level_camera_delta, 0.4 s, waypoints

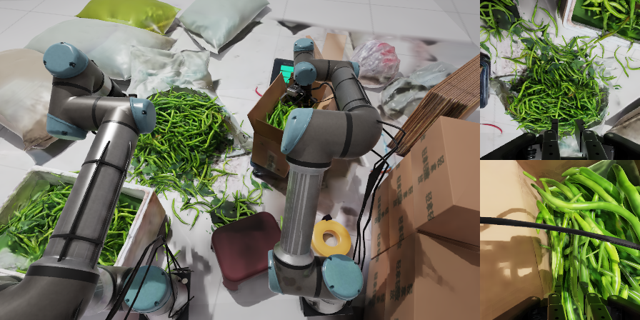R 281 872 866, 15 98 -14, -72 20 66, 25. L -373 608 620, -2 89 45, -100 0 -5, 25. Camera 1228, 0 82 57, 100 0 0

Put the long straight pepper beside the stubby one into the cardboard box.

R370442464511484507499 L500500500500500500499
